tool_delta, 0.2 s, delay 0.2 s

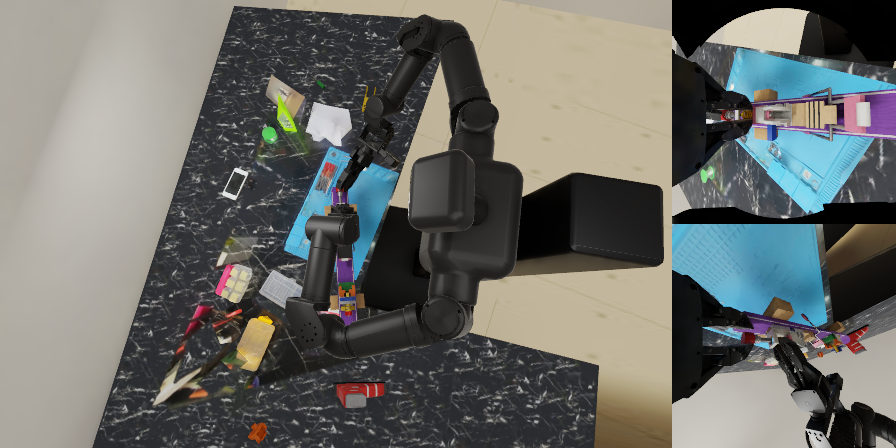R 20 1168 364, -54 41 -74, -49 -86 -12, 29. L 20 1163 276, -2 92 39, -100 1 -6, 19. Camera 1259, 0 98 19, 100 0 0

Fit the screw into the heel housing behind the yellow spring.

R508500508500500500493 L500500500500500500493
